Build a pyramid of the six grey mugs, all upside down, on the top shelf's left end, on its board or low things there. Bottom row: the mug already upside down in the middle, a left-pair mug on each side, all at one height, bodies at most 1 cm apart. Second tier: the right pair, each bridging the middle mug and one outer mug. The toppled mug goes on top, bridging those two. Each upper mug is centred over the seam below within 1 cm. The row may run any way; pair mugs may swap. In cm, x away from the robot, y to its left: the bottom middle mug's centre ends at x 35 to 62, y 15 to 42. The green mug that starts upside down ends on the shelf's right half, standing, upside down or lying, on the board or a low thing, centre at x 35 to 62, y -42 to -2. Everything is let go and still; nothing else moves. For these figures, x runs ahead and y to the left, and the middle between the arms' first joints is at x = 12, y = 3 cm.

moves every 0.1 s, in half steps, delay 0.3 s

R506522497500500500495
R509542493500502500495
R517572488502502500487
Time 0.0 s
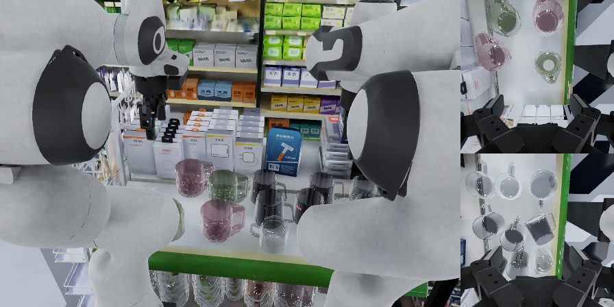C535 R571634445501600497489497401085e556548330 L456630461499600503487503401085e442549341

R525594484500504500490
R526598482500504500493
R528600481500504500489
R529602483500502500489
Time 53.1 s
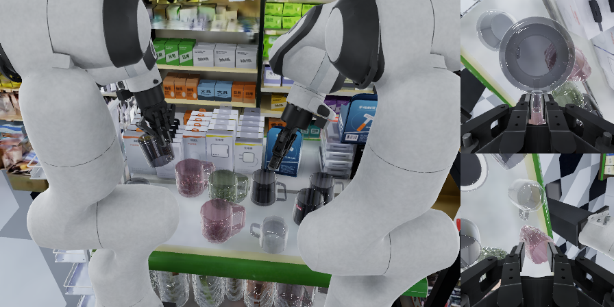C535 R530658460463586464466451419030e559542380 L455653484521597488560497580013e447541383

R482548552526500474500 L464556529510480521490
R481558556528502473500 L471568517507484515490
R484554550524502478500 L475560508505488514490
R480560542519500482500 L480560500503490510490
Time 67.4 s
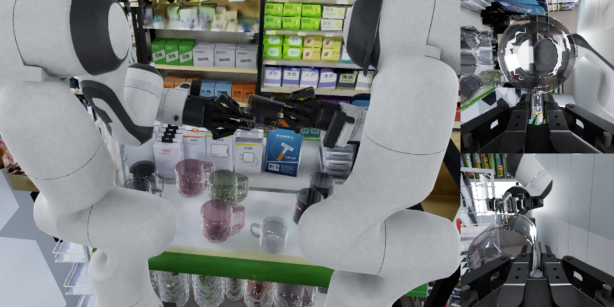C535 R528618476403479512522402503013e569545390 L515626463598518490518402497013e441540375

R545514488502498496500 L448480503498500498490
R542526474507494483500 L431486494487500507490
R533536463512490475500 L424492483473500514490
R510542455521484464500 L433496470464500521490
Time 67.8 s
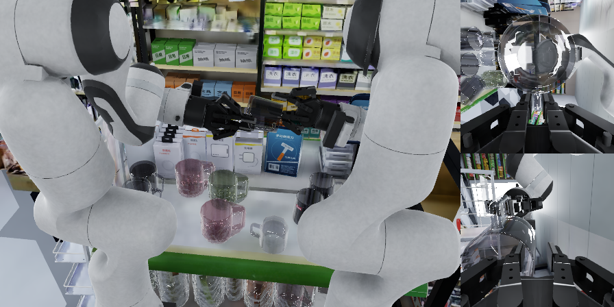C535 R528618475403479512521402504030e569545390 L515626464598520490519402497013e442540376

R494544450526482458500 L443500463458498526490
R487542449530480455500 L452500458456496528490
R483540447534478455500 L458502456456494530490
R485540447534476457500 L458506458457492534490
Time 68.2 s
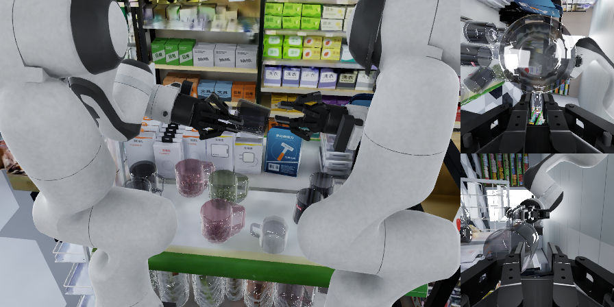C535 R531623470401490505510400501030e569545388 L506628464596527488528404507013e441541374

R489544447536474457500 L456510458459488536490
R497544448536474459500 L452514460459486538490
R504546449537472461500 L450516460461484540490
R510546453539472464500 L446520461461482540490
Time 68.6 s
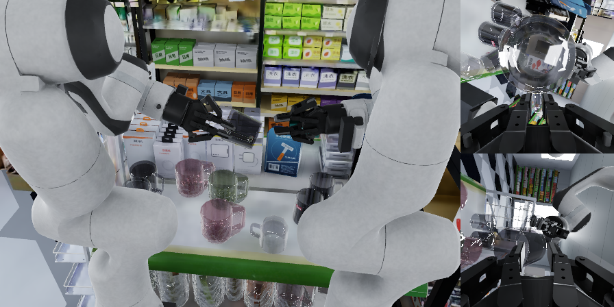C535 R530628463401512493489401488030e568543382 L501630460591538483541413528013e441541370

R514546455539470466500 L446520461464480541490
R516546458539468466500 L445522463465478541490
R521544462539466468500 L443524463467476541490
R523544466540466470500 L441524465468474543490
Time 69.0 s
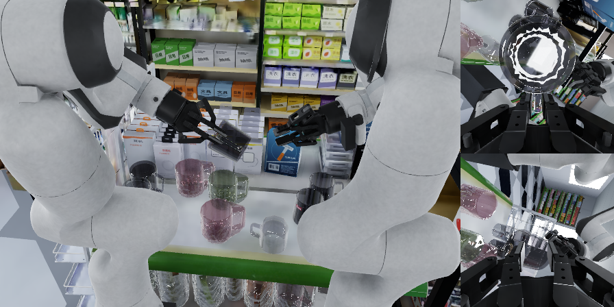C535 R530634458407532483474408469030e566542377 L495633456584550479554429546013e441541365

R525542470538464471500 L439526465470472543490
R530544473538462473500 L437528467472470545490
R530542477538462473500 L435528470474468544490
R532542481538460475500 L433528472474466544490
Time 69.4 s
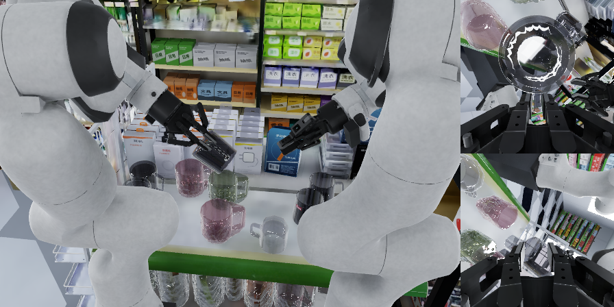C535 R534639453417550475467420450030e564541373 L488636454575562477561449561013e443542361

R533542485538458477500 L433530472476464544490
R533542489538458477500 L432530476478464544490
R533542491538456479500 L430532476480462546490
R532540495536456479500 L428532480484462546490
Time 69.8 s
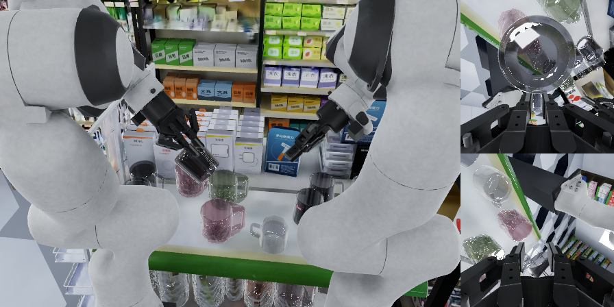C535 R538644452430565470468435432030e563541370 L481640452564574477560471574013e446543358

R532540497536454479500 L428532482486460545490
R532540501534454481500 L426532484488458545490
R531540505534454481500 L426532484490456545490
R531540507533452483500 L425532487492456545490
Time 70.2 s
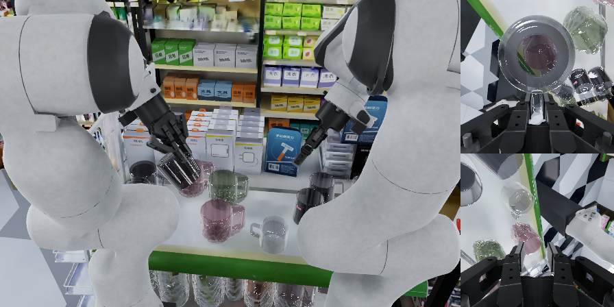C535 R543649452445578470477451416030e562540368 L472644452551583478551491585013e449543355

R529538509533452483500 L425532487494456545490
R527538512533450483500 L423532491498454542490
R525538516533450483500 L423532493500452542490
R522538518531450483500 L423534495502452542490
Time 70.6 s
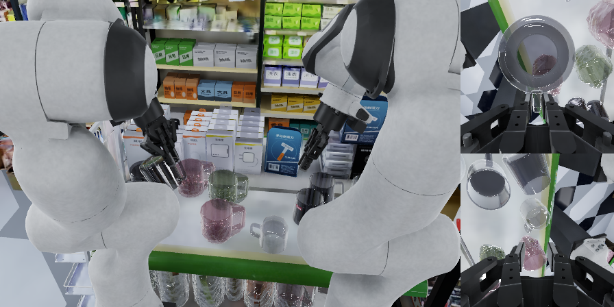C535 R548654455459587473492467406030e562540368 L464647453538591482535504594013e453544353

R518536519531448483500 L423534495504452542490
R516538521529448483500 L427536496508452539490
R514538523529448483500 L429536496509452537490
R510540525527448486500 L431546496509454535490
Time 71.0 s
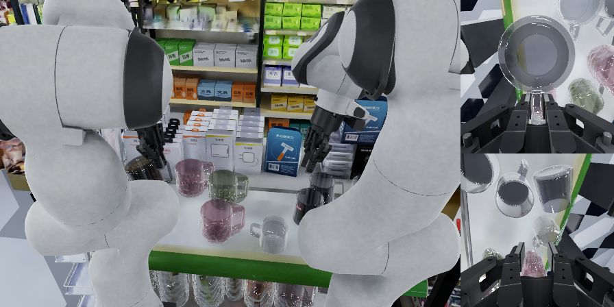C535 R551658459473594479511482402030e561540368 L456651455524596488514509599013e458545352

R506544526527446486500 L431556496511456535490
R502550528525446486500 L441574493509466529490
R500556528523448486500 L451584490506474522490
R500550518517460488500 L461572487501482516490
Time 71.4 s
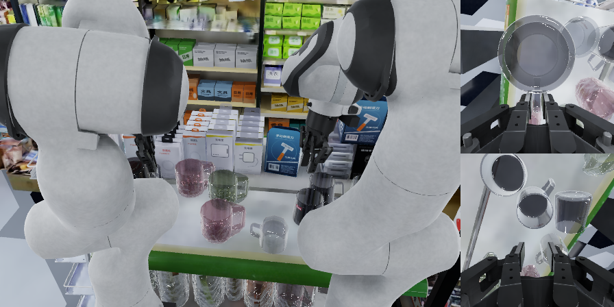C535 R553661464485598489533494406030e560540368 L450657457511599495492505599013e462546352

R501556514513466491500 L469568487499488510490e508490545
R501558510509470491500 L475560490499490506490e504488550
R503558510509474493500 L479556492498492504490
R501554508507476493500 L481552490498494504490
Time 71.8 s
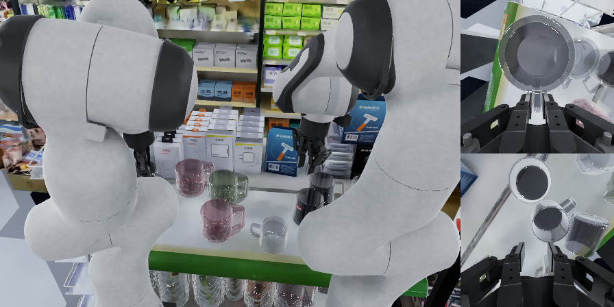C535 R553666469493600498552502415030e560541370 L445666458502600500481500598013e464545356

R502544504506482495500 L483540489498494502490
R502540500502486496500 L483536489498494502490
R502536496502488498500 L483530489500494502490
R504536496500490498500 L481530490500494504490
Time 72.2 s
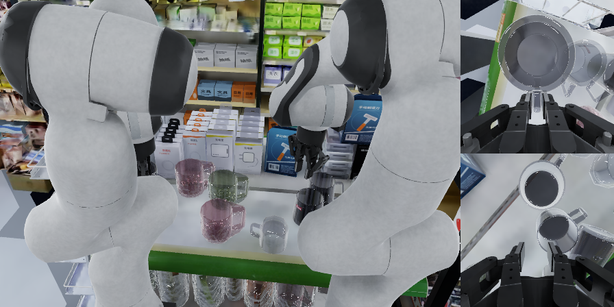C535 R552672472496600502560504420030e559541375 L445673458501600500480500598013e463544362

R503536494500492498500 L481530488500494504490
R503536494500492498500 L483530485498494504490
R503534494500492498500 L483526485498494502490
R501528494500492500500 L483520487498494502490
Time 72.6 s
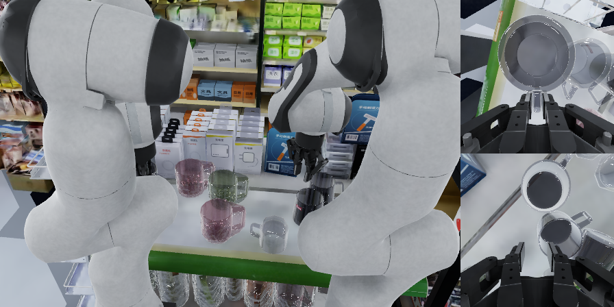C535 R552675472497600503562504422030e559542378 L445676458501600500480500598013e462543366

R501522492500492500500 L481516488500494504490
R501518492500494500500 L481512488500494504490
R501516492500494500500 L481510488500494504490
R501516492 L481508486500494504490
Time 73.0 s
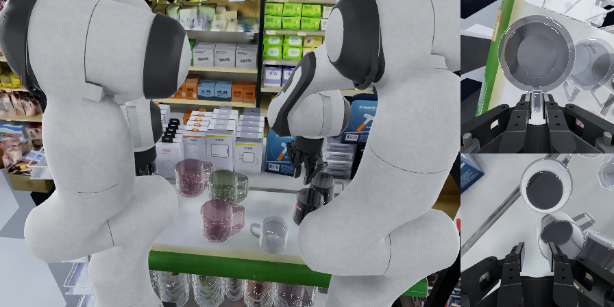C535 R552678472497600503563504422030e559542380 L445679458502600500480501598013e461542369

R501516492 L481508486500494504490
R501514494 L485508487500494504490
R502510496 L489504491
R502506498 L495500494
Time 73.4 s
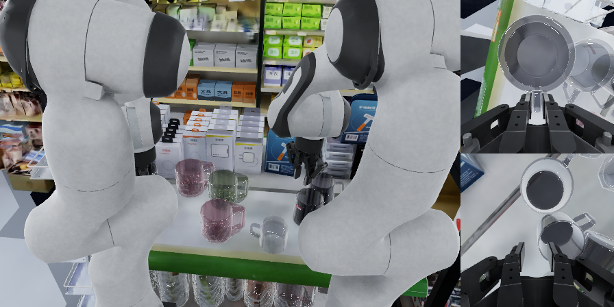C535 R552679472497600503563504423030e559542380 L444679458501600500480500598013e461542369

hold
L498496500
L498496500
L498496500
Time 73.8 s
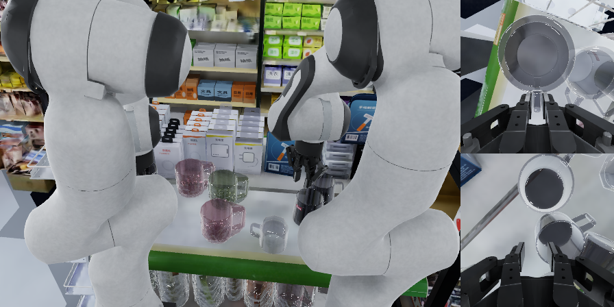C535 R552680471497600503565504424030e559542381 L443680457500600500477500597013e461542370

hold
hold
hold
hold
hold
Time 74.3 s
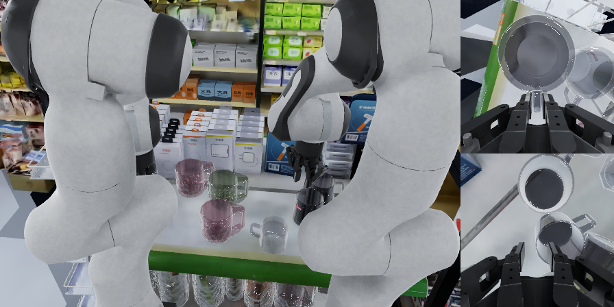C535 R553680471497600503565504424030e559542381 L443680457500600500477500597013e462542369

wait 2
R496512500 L502512502
R494526499 L504522502496500502490
R494540499 L505534506
R496552498 L505542508496500504490
R498560498 L505548512
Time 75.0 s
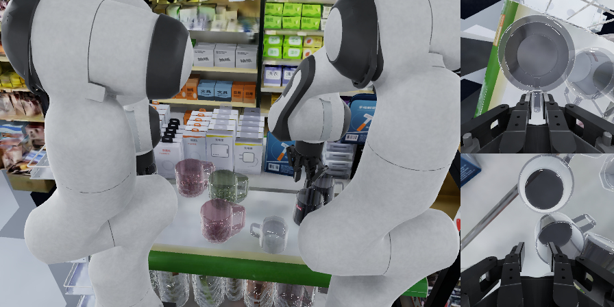C535 R553681471497600503565504424030e559542382 L442680457499600500477500597013e462542369

R498560500 L507552511496498500490
R498558500 L507550511
R498552500 L509546511496498498490
R498538502 L509542513
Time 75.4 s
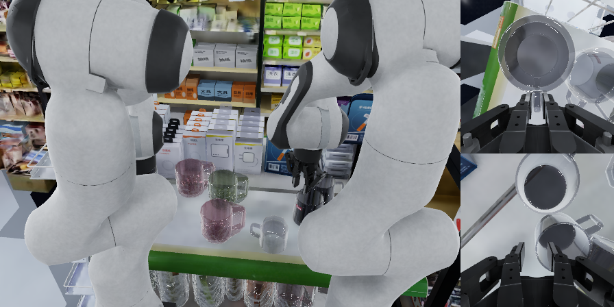C535 R552686471497600504565504424030e559543386 L442684457495600500478499597013e461542374

R496524502 L509538513
R496512504 L509528515499498494490
R496506504 L509520515499498494490
R497504506 L509514515499498494490
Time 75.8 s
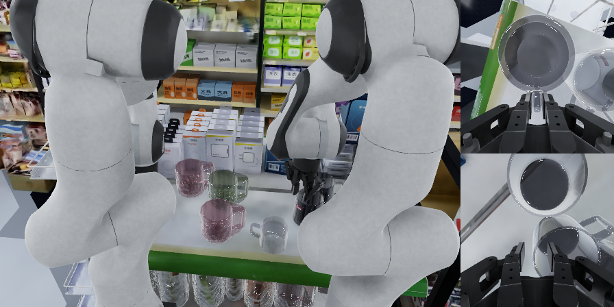C535 R552693471497600503565504424030e559545392 L442689456493600498478500597013e459541381

R496504504 L509510515
R496504504500500500470 L507508515499500494519
R496504504500500500470 L507506515499500494519
R496504504500500500474 L507506513500500496519
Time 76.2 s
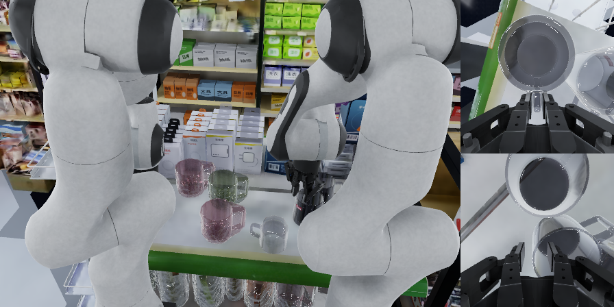C535 R552693471497600503565504424030e559546393 L443691456494600498477501597013e457541384

R498504504500500500483 L505508508500500496512
R498502502500500500492 L508490503
R498504500500500500493 L514470499
R490480497500500500493 L510434497
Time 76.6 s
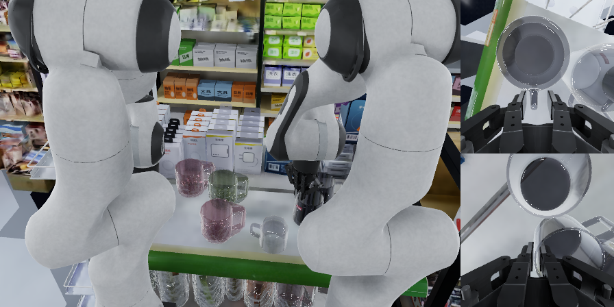C535 R552694471497600503565504424007e559546393 L443691458495600499477500597030e457541385

R479454492500500500493 L505406493
R475410490 L503370484496510496500
R473368488 L504346474493518493500
R479348486498506500493 L513362465493526487500
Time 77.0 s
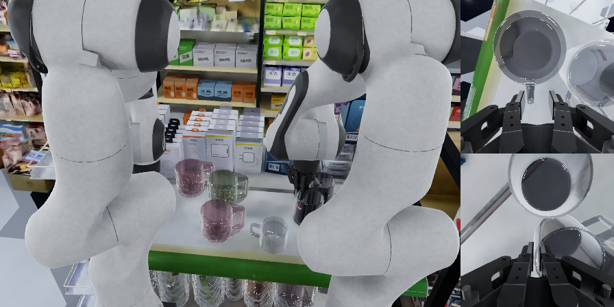C535 R552694471497600503565504424007e558546392 L444689460497600498475501597032e457541383

R486344481496508502493 L525390462492530483500e539528374
R492354473496510502493 L534420457490532479500e522522410
R498394472496510502493 L535452463492526481500
R498412460487520507493 L543460464492530475500
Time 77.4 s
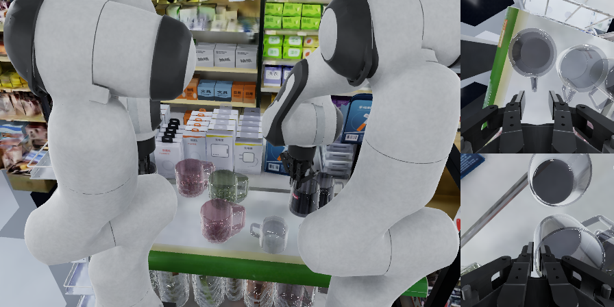C535 R548682472497600502566504425007e558543384 L443672459499600493481507598032e463543367

R497422448477528512493 L553460461489536467500
R495430444470536519493 L563454460488542459500
R497432446468538521493 L569448462492546455500
R497438446468540523493 L573446467496546452500
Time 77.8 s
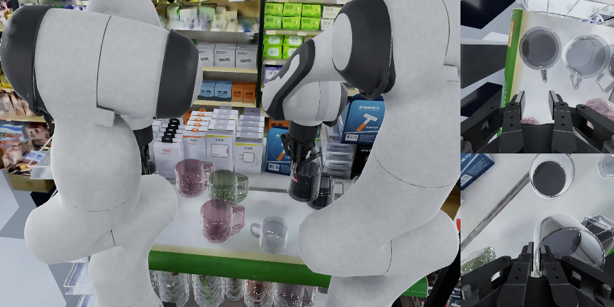C535 R546667470493600499562503422007e559541371 L445665455504599488494512599032e465544360

R495446446466540523493 L578446469498546452500
R489450449466540523493 L580446471502546450500
R484452451466538525493 L582446473503544447500
R478454456466538527493 L584448474507544447500
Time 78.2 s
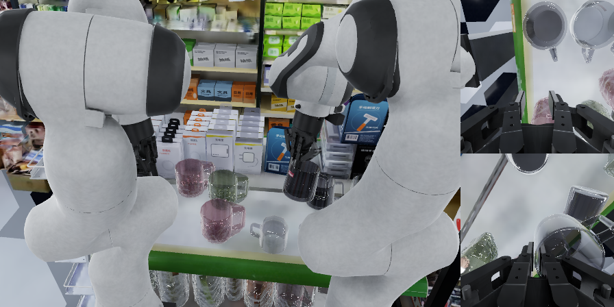C535 R544661463481597486548497413007e560540368 L451660451519596481516517597032e461544359

R474454460466538529493 L584448478509542447500
R471454466466536529493 L585448482511542445500
R467456471465536531493 L585448484513542445500
R466456479465536533493 L583448489517540444500
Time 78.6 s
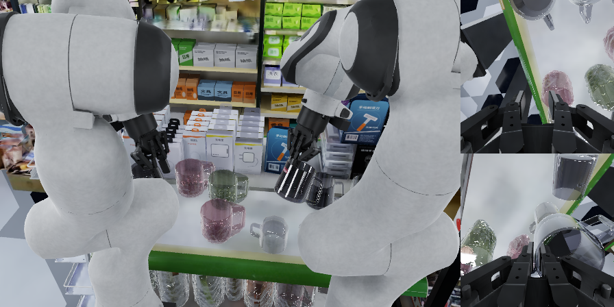C535 R540657457464590476533489406007e561540368 L459654449534591477536510593032e458544358

R465458485465534533493 L583450491519540444500
R465458493467534535493 L584448493523538444505
R464458497467534537493 L582448493525538444505
R464456503469532539493 L580446497527536443500
